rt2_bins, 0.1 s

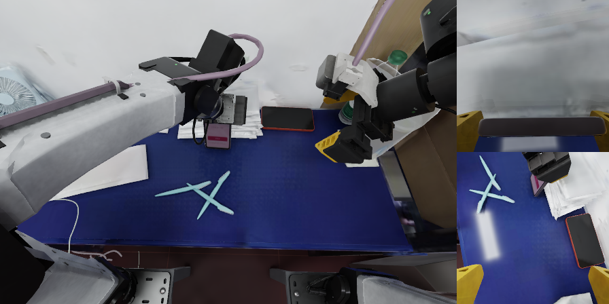R 280 -167 239, 21 53 -82, 96 -29 6, 93. L 389 40 127, 54 -5 -84, -8 -100 1, 93. Camera 63 0 544, 45 1 -89, 2 -100 -1

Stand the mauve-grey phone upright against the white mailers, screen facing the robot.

0 128 128 128 128 128 128 1 123 129 132 128 128 128 1
